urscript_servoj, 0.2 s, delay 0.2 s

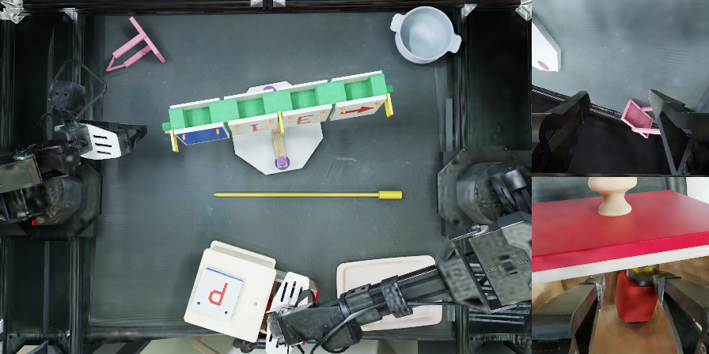R joints 25 29 -5 8 58 -139, -239 -28 46, -17 4 -99, -94 30 17, 40. L joints 19 -42 70 37 32 -94, 135 280 103, 46 -41 -78, 16 91 -38, 62. Camera 4 -9 862, 4 1 -100, 0 -100 -1
servoj([0.4401, 0.5071, -0.0894, 0.1364, 1.0194, -2.4282]) # right
rq_move(91) # right
servoj([0.3371, -0.7350, 1.2141, 0.6442, 0.5550, -1.6415]) # left
rq_move(0) # left

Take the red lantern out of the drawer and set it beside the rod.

servoj([0.4506, 0.5144, -0.1143, 0.1099, 1.0413, -2.4019]) # right
rq_move(90) # right
